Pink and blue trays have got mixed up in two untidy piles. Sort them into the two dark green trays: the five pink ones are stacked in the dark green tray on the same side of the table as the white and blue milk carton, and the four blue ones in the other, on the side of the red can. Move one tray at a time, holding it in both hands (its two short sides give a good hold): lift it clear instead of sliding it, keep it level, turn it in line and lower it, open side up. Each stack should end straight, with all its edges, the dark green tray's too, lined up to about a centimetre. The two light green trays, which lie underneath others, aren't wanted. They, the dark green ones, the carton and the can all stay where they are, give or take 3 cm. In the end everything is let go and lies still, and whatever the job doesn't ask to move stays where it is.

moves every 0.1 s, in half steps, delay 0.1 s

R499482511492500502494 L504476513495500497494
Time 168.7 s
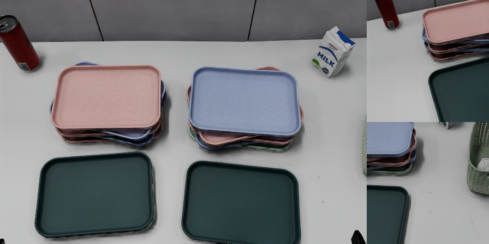C560 R570624274502544590600501497100 L425622276507550586598513484100

R500464521486500502494 L506452527488502495494
R498444544476498505488 L515424554481502491488
R497436561473498508491 L522410577478504488490
R495446568473498508487 L529422585480504487487
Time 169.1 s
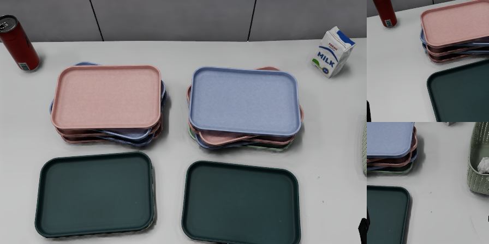C560 R571618279501552586600502497089 L425615281509557582598510483088

R495458568475498507491 L533438584483502484491
R495468564477496507495 L533450580483502486500
R496480543485496504500 L524468555491500490500
R496486545487496504492 L527476557491500492493
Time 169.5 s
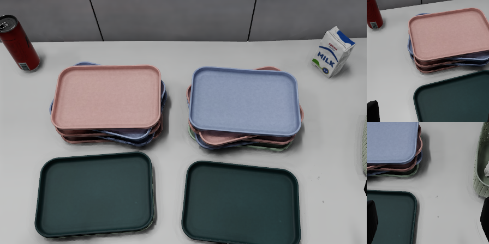C560 R570611289498562578600507497079 L430605293515565575598500480077

R496490551484498503492 L531480564490500493493
R495488564483498505495 L537476579487500491500
R501490546488500503500 L529480558491500492500
R504494549490500501493 L534488559491500492492
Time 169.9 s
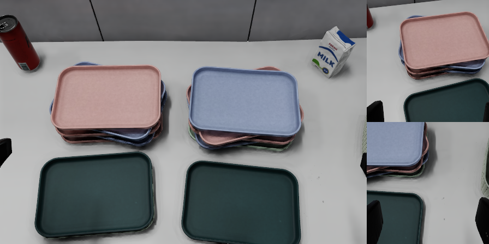C560 R569610297495569572600509499071 L434602303517570569598496481071

R499496554488498501493 L541492563491502492492
R496498566485498504500 L551494575489502491500
R497498549488498503500 L539494555493500491500
R495504547488498503493 L543500554491500492494
